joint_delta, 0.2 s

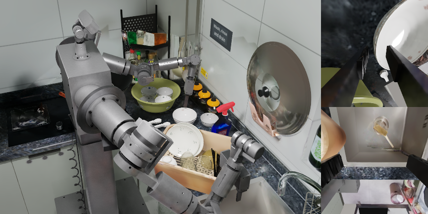R joints 132 -47 -85 -102 37 143 16, 429 -528 191, 6 1 -100, -1 -100 -1, 96. L joints 23 89 -80 -31 -24 111 -2, 587 280 94, -29 -25 -92, -36 -87 35, 27. Camera -254 -1394 1352, 31 77 -56, 93 -37 0

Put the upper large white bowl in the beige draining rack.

L507502500499501494500499
